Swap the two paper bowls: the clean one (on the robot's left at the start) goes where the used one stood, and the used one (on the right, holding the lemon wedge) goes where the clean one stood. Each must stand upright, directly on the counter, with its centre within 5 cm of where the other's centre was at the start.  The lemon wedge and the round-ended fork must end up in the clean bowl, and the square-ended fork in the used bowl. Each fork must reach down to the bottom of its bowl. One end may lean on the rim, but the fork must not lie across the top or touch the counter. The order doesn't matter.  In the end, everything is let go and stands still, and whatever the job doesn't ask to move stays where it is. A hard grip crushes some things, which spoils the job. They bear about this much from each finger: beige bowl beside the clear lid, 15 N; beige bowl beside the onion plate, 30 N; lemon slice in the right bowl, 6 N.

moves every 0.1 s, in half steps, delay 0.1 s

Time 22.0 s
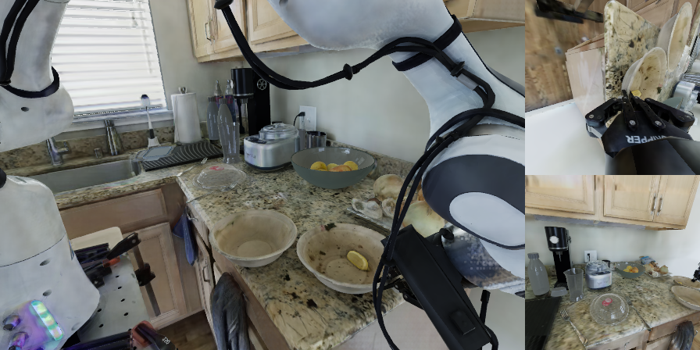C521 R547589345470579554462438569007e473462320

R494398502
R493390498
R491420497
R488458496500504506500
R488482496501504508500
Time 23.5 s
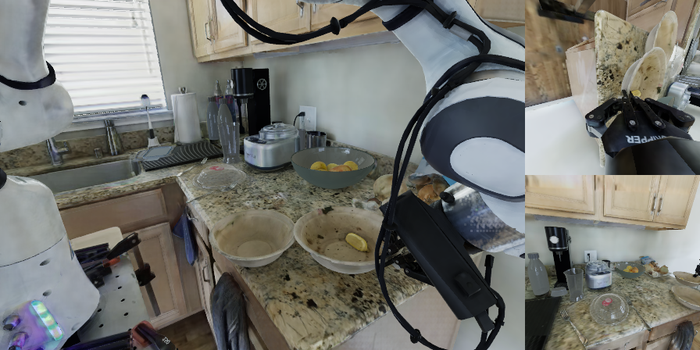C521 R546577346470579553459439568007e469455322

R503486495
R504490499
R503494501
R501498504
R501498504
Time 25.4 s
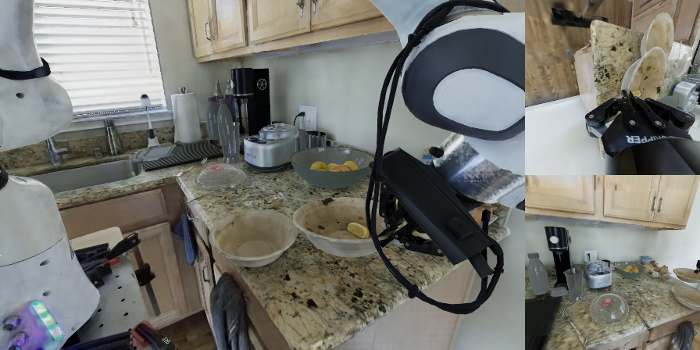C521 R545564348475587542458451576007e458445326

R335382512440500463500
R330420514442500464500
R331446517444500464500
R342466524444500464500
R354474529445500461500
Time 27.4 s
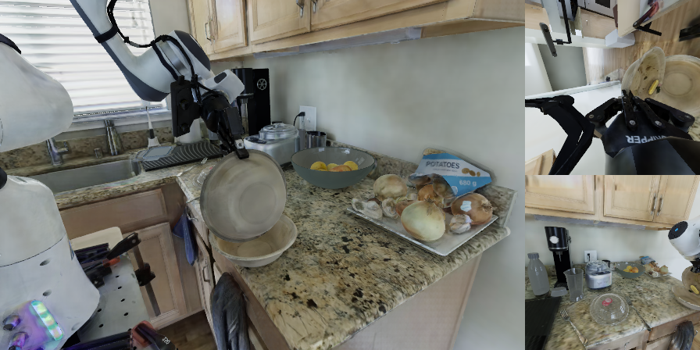C521 R486538381544549425477587543007e407427355

R491534549487502500500
R485542545488502502500
R490536527493500504500
R499524511498498507500
R505512503500498506500
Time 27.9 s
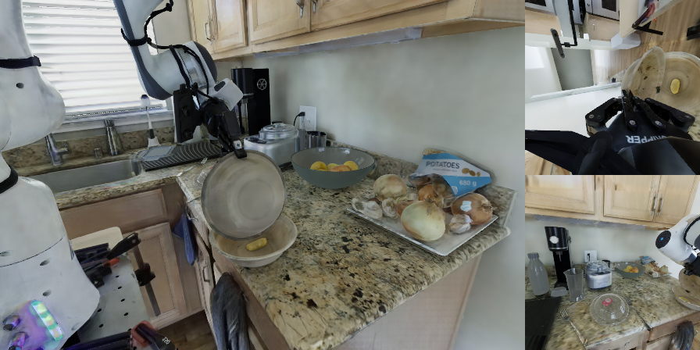C521 R484541387543543421481590538007e439433353

R508502499
R508500499
R506502498
R506502498499494503500
R505502496499494503500
R505502496499494503500
R505502496499494503500
R505502496499494503500
R505502496499494503500
R504502499499494503500
R504502499499494503500
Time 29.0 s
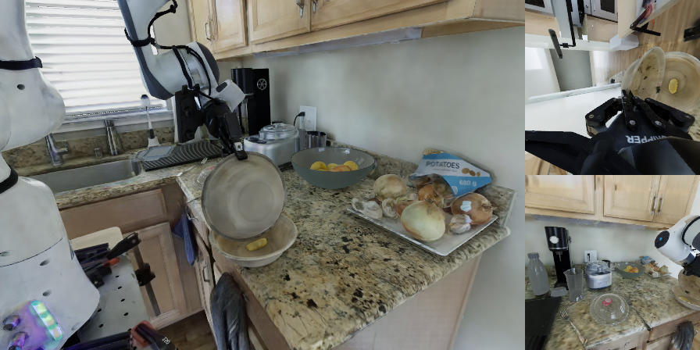C521 R485542387542544421480590539007e441434353

hold
hold
hold
hold
hold
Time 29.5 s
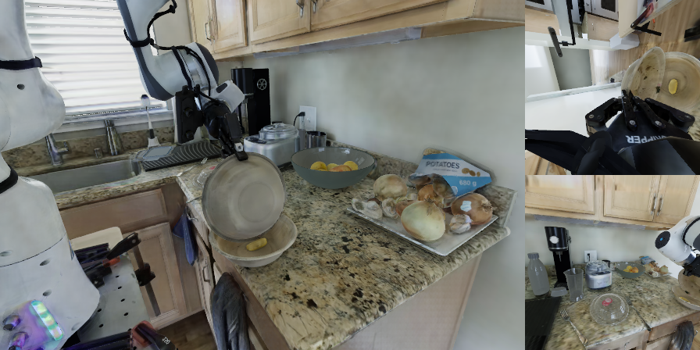C521 R485542387543544421479590539007e440434353

hold
hold
hold
hold
hold
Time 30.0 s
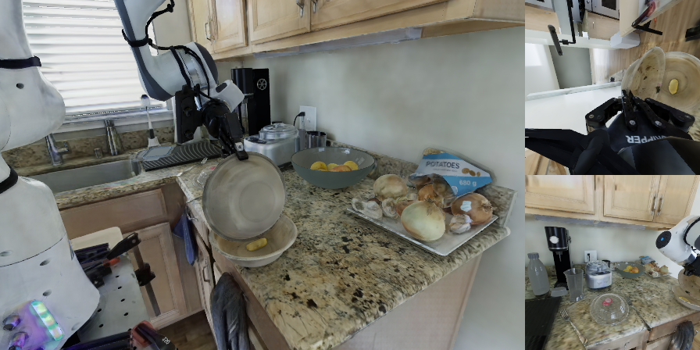C521 R485542387544544421478590538007e437433353

R508492487515502508500
R520500464523500513500
R521508434526504523500
R536486423531502517500
R546478409538500515500
R554450428533500498500e243504531
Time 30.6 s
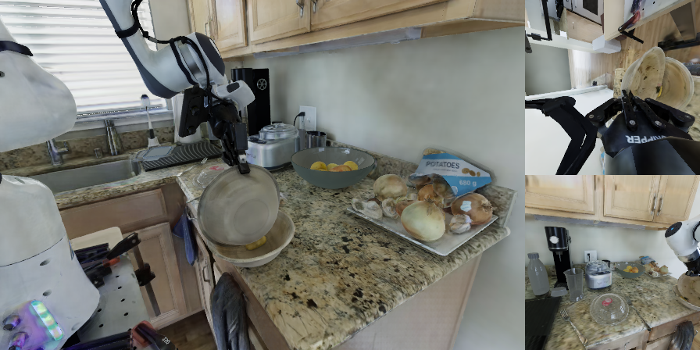C521 R486549383531565431462575554007e419427350

R557442424549502501500e288508494
R546460428558502509500
R535490427566502523500
R527518434569502530500
R521538447569502536500
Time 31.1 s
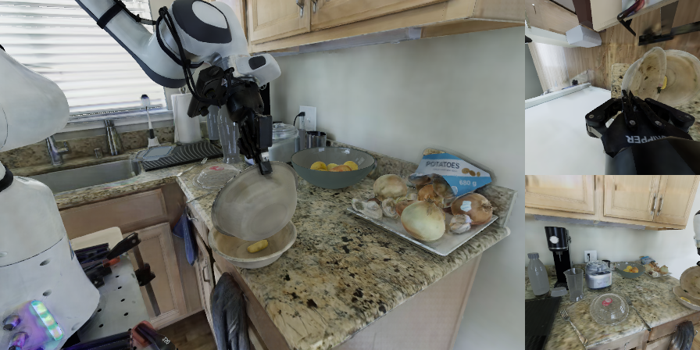C521 R498543368525585454457552574007e390427351

R517540486563498545500
R516538522560494550500
R517532589556486555500
R518530639552480561500
R508542680550478562500
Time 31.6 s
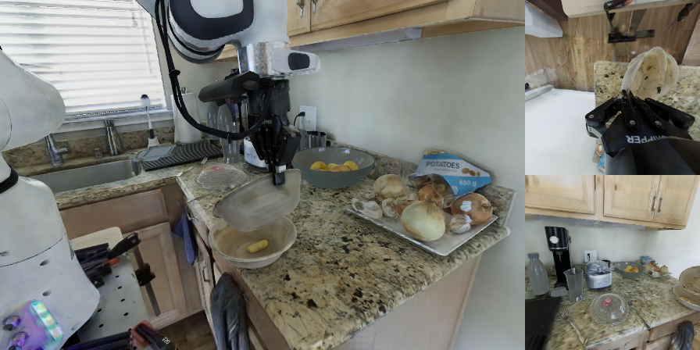C521 R502546365505599490446511583007e398425343

R501558704549478560500
R493576692542482551500
R489588672536484547500
R485590646530488541500
R483588630527490537500
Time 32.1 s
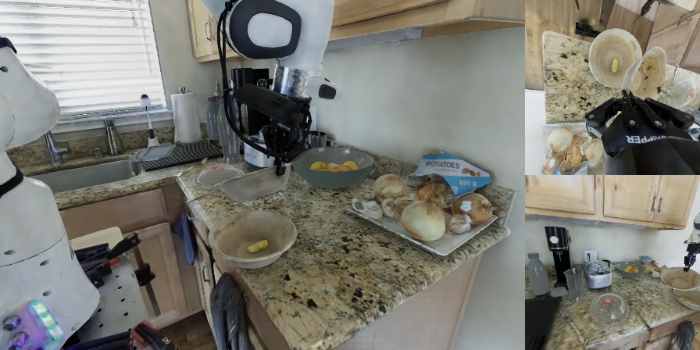C521 R503553395481597515435476573007e423426344

R483582617526490534500
R486576612525492532500
R488572605524492530500
R488572599524494528500
R486572591523494526500e598564529
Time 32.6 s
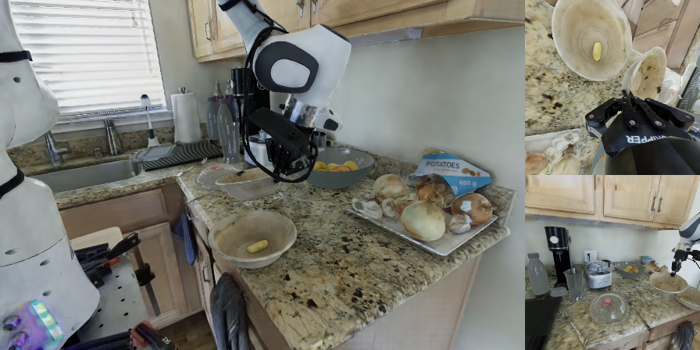C521 R502565412467591526434458562007e441433347

R486572585521494525500e593566528
R485574576520494523500
R486574572518494524500
R486572561518496522500
R486570555516496522500
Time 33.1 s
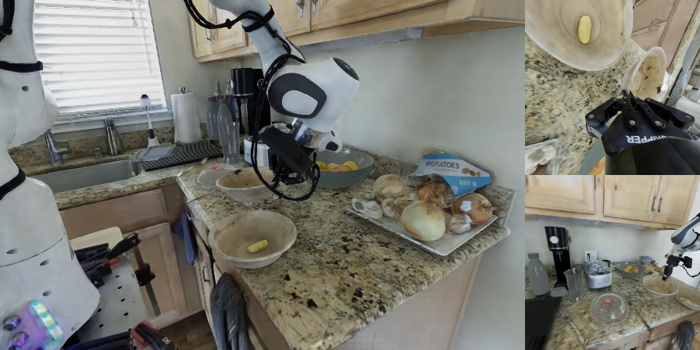C521 R501574422458584535434446552007e453441349

R487566544513498519500
R487562536507500516500
R486556528502502514500
R484554522499504511500
R483552518499504509500
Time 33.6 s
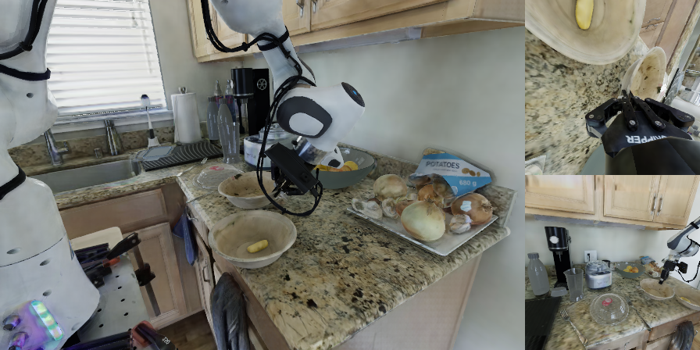C521 R502582426454580538435441548007e461447350

R482552516499504509500
R480544515499504511500
R480538515499504511500
R480532515499502511500
R482526514499502511500
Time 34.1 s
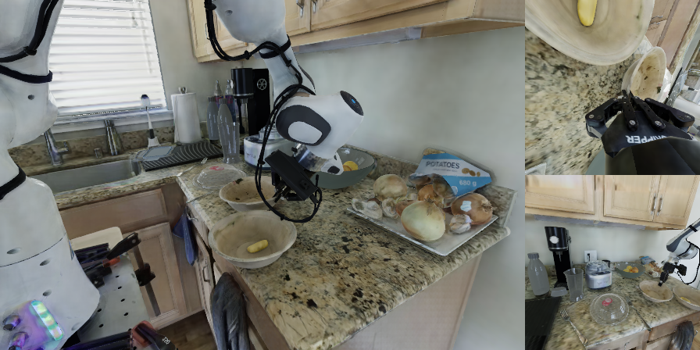C521 R502586426455581538435441548007e463450350

R482524514499502511533
R482524514497504511533
R480524515497504511531
R480526515497504511522
R480526515497504511513
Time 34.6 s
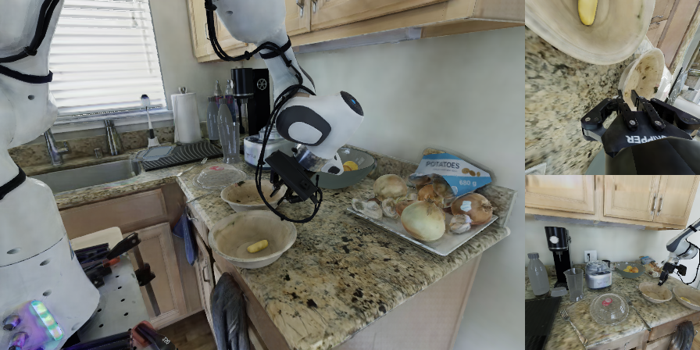C521 R502586426455581539435441548031e463450350

R480524515497504511500
R480524515497504511500
R480524515497504511500
R480524515497504511500
R480524515497504511500
R482522514497504511500
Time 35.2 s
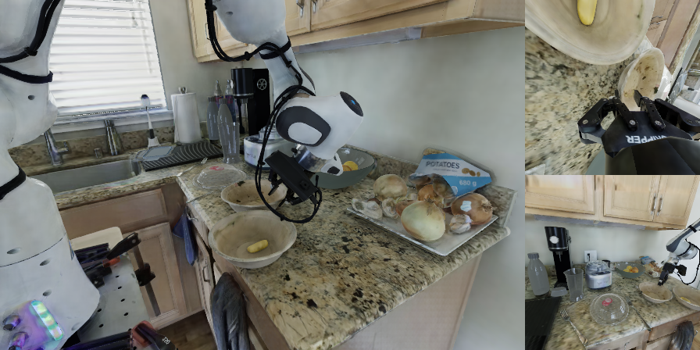C521 R502586426455580539436440548040e463450351

R489518510499502509500
R495508504498502507500
hold
R499496498
R497494499
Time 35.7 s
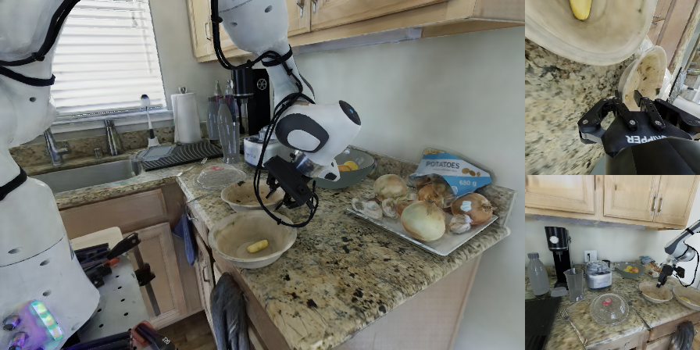C521 R500590428453579539437439548040e465452352

R496496499
R495496497
R497496497
R497498499
R497498499
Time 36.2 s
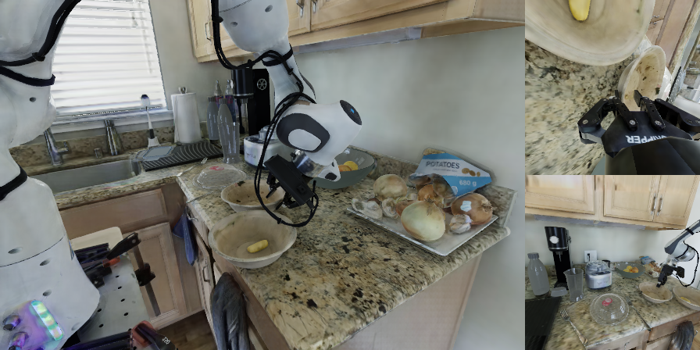C521 R500589428452579539438438549040e465452352

R497498499
R497498499
R497498499
hold
R515458482
R533418466
R533404458497506499500
R522402453493512498500
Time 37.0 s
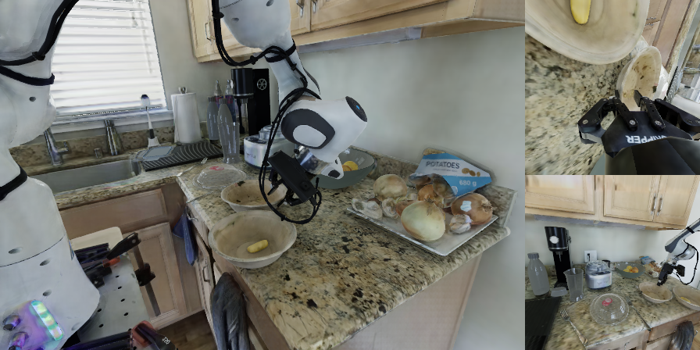C521 R503585427451578539440437549040e463451352

R485428454480530498530
R448456458470548497530
R412474449459564497528
R392484439452574495518
R384496428449576491509
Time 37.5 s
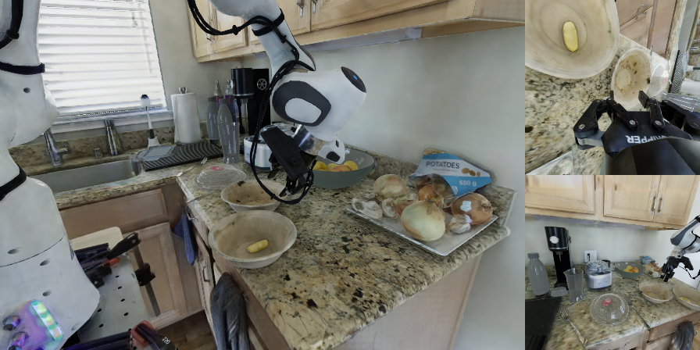C521 R501574422458582539456444570065e452441349

R388506421449576491500
R390512416451574491500
R392516413453574490500
R396514414453572490500
R399512415455572490500
